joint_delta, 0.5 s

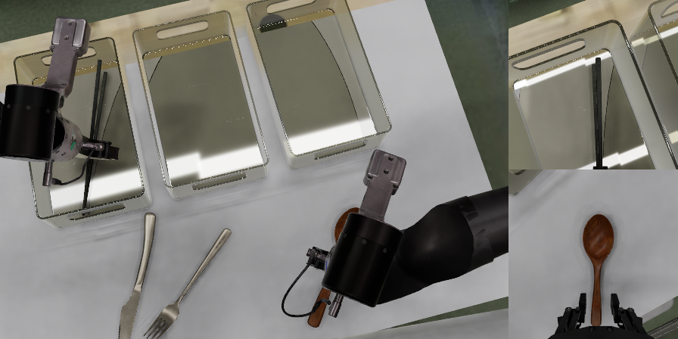R joints 52 33 -105 -117 137 -40 -77, 207 -89 63, 8 -6 -99, -59 -81 0, 31. L joints -49 39 76 -72 -91 54 27, 467 225 31, 19 -6 -98, -31 -95 0, 4. Camera 125 50 945, 27 -6 -96, -23 -97 0

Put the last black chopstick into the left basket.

R487500497531504518529501 L497502498496494503506521
